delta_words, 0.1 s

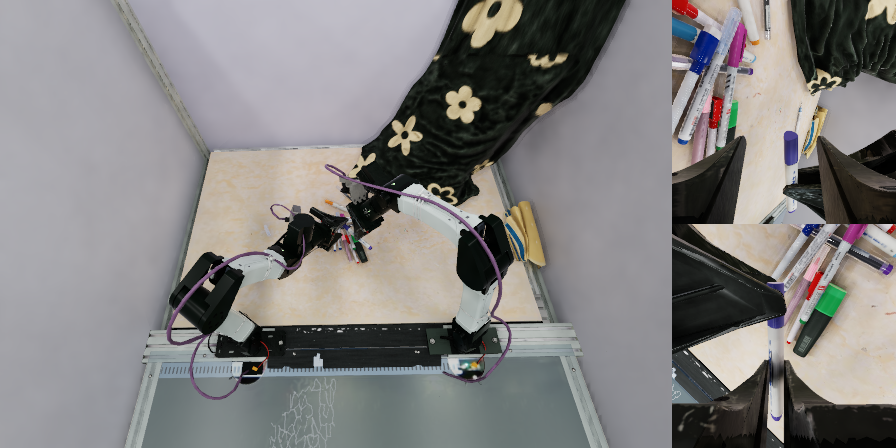R 38 843 452, -51 85 7, 69 36 63, 12. L -16 858 486, 49 44 75, 31 -89 32, 62. Camera 963, -3 87 50, 100 3 0

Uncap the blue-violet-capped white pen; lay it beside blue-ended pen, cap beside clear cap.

R left 7 up 15 near 4 tipaway 1 ccw 2 tipleft 2 close 12 L right 5 up 17 tipaway 2 tipright 3 close 1
